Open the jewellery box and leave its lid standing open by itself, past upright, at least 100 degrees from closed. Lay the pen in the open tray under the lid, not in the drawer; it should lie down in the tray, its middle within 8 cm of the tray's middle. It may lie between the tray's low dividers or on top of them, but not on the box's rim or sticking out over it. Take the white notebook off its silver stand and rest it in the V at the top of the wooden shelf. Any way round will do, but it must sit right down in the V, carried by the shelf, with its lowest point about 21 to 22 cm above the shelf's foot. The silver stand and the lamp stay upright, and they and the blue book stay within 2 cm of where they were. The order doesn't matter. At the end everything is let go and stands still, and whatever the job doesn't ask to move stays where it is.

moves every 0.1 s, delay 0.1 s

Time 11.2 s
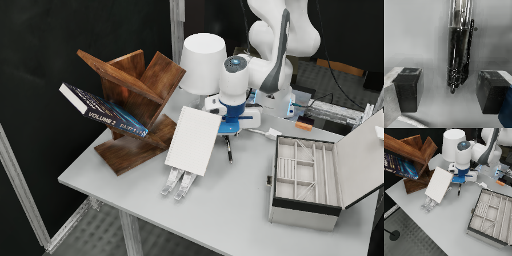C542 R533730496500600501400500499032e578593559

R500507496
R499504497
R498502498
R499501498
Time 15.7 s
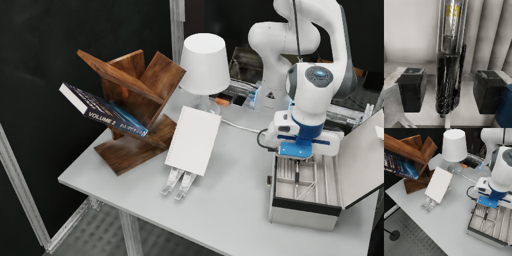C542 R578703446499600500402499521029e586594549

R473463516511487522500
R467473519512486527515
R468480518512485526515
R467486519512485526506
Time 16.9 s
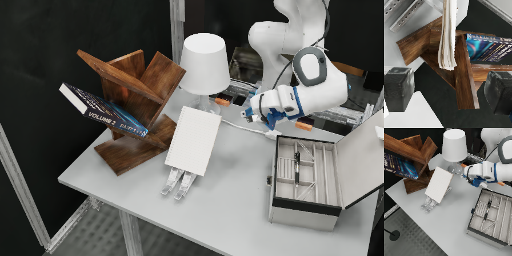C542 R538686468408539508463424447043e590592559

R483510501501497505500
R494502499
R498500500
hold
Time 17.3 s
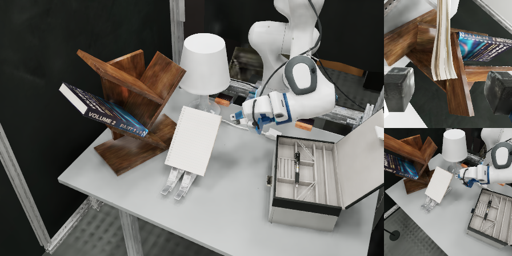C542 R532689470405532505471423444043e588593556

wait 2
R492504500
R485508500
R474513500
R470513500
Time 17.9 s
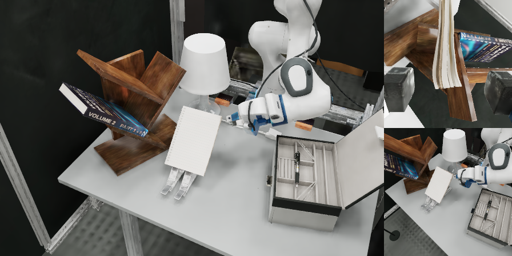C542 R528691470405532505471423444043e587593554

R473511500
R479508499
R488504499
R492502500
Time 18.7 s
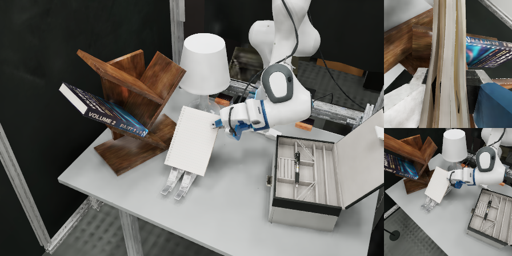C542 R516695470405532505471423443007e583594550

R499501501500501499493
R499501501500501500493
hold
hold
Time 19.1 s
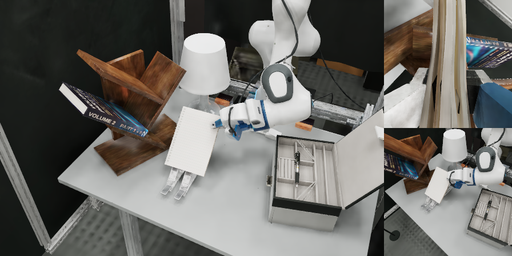C542 R516695470405532505471423444007e583594550

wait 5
R499495498
R499488496
R500472494501501500493
R503458494501502500493
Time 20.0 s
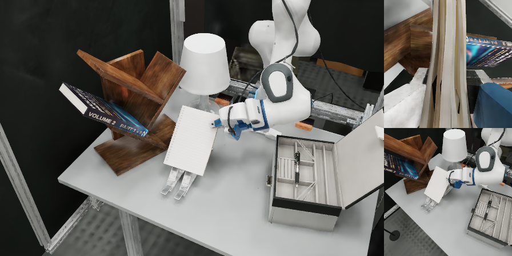C542 R515691469405532506470423444007e584593552

R510445500502505501493
R515440506503508501493
R515438514503509501493
R511439519502509501493
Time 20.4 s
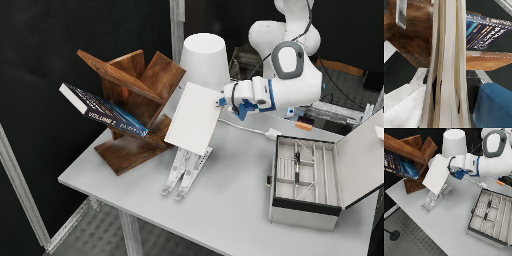C542 R519671470406530515467424445007e588592562

R503444527502511500493
R500447529503512499493
R486458531504512498493
R475468533503512498493
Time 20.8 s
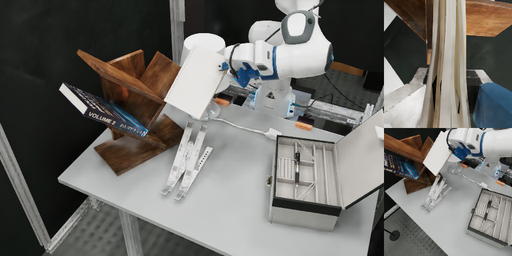C542 R520648482410529532458426448007e593592574

R460484534503512497493
R456491532503511496493
R462502527503508496493
R469510521502505497493
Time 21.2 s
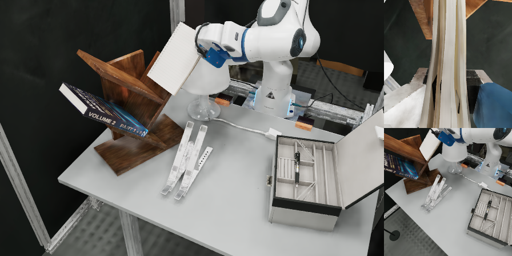C542 R504643497419531549445430454007e593593577

R484515513501502498493
R490516508
R498512502
R499509500
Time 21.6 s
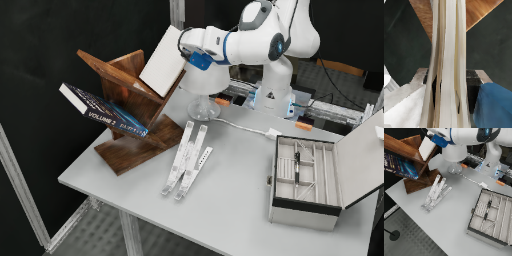C542 R497649503422533553441433455007e591592575

R500505499
R500502499
hold
hold
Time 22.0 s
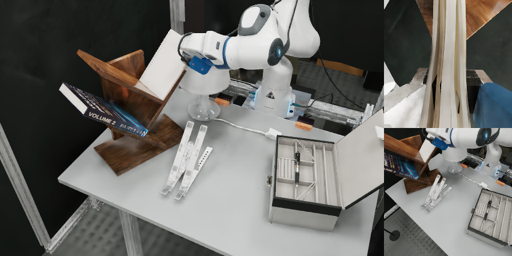C542 R497652503422533553442432455007e591592574

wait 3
R500499500500500500537
R500499500500501500537
R500500500500501500526
R500500500500500500506
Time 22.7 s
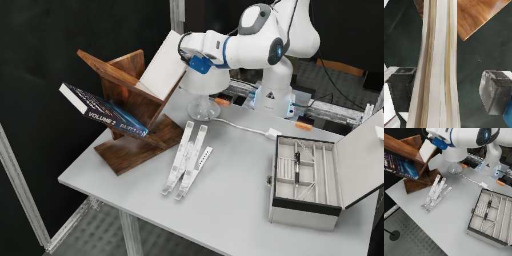C542 R497651503421533552442432455040e591592574

hold
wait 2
R505499498
R509497495
R521492488500501500537
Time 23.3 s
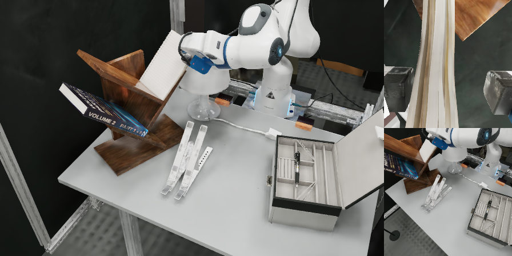C542 R498651501421532552442432455043e591592574

R529488483500501499537
R530488482500501499521
R524491485
R514495490
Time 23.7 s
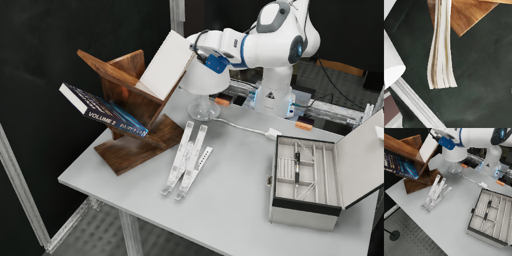C542 R508647495421533552442432455079e592592574

R510497493
R504499498
R502500499
hold
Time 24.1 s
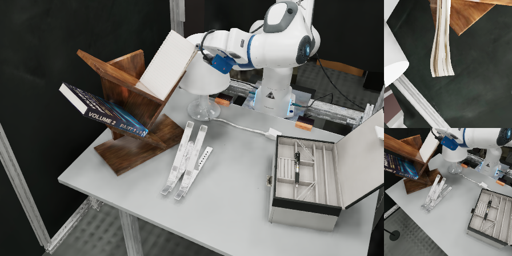C542 R511645493421533552442432455079e592592572

hold
hold
hold
hold
hold
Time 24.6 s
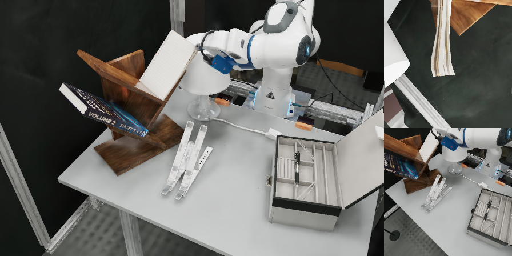C542 R512645493422533553442432455079e592592572

hold
hold
hold
hold
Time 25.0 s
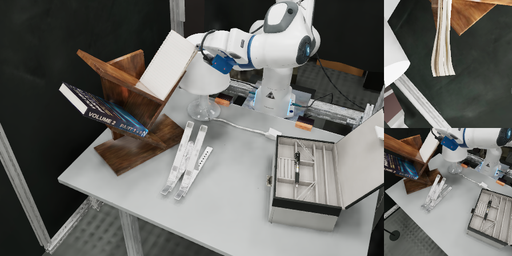C542 R512645493422533553441432455079e592592572

hold
hold
hold
hold
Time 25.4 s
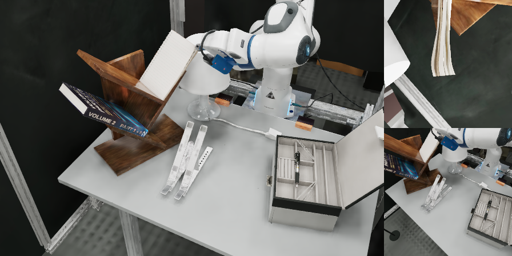C542 R512645493422533553441432455079e592592572

hold
hold
hold
hold
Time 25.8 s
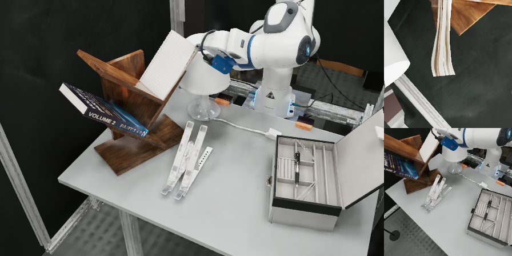C542 R512645493422533553441432455079e592592572

done
